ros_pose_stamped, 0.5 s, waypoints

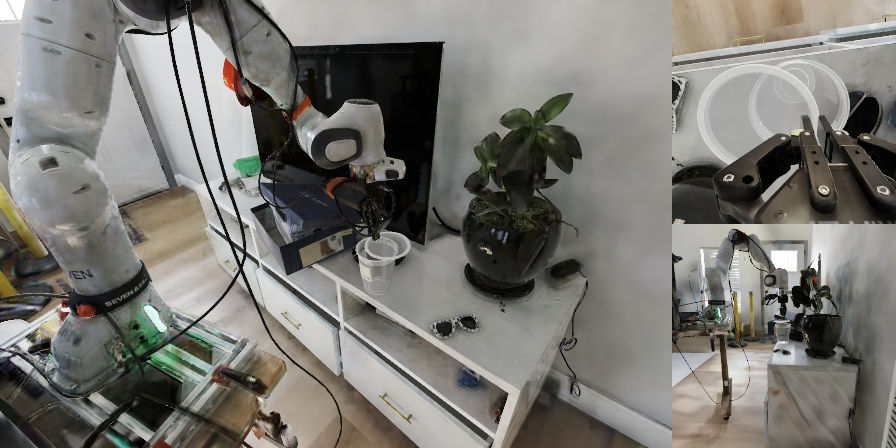R 474 -330 679, 2 -3 -100, 44 90 -2, 11. Camera -203 -629 1168, 73 45 -52, 48 -88 -9
pose: {position: {x: 0.4737, y: -0.3297, z: 0.6788}, orientation: {x: 0.228, y: 0.973, z: -0.011, w: 0.014}}
gripper: {position: 0.0113}

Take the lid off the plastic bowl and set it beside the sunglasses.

pose: {position: {x: 0.4472, y: -0.4321, z: 0.6739}, orientation: {x: 0.471, y: 0.882, z: -0.013, w: 0.005}}
gripper: {position: 0.0002}
